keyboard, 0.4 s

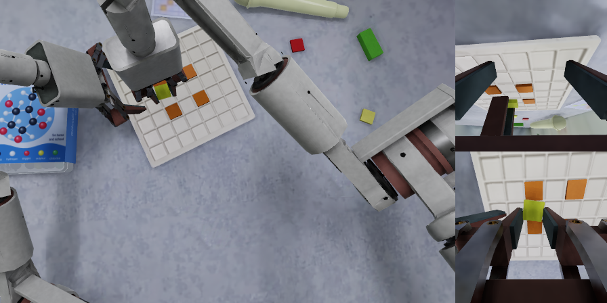R -82 543 166, -1 100 -1, 90 1 44, 26. L -142 580 183, 44 88 18, -37 0 93, 78. Camera 587, 6 99 11, 100 -6 0

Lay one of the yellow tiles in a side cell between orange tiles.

R> d1 f2 s3 q3 x11
